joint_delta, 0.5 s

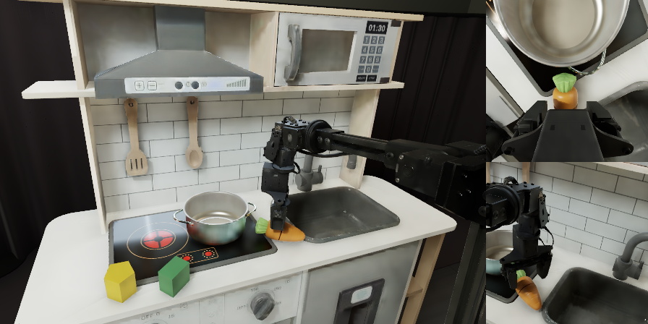R joints 3 4 5 -1 81 -52, 312 16 49, 1 0 -100, 82 -58 0, 50. Camera -100 291 351, 83 -40 -38, -42 -91 3

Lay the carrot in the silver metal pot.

R504517553491442514500
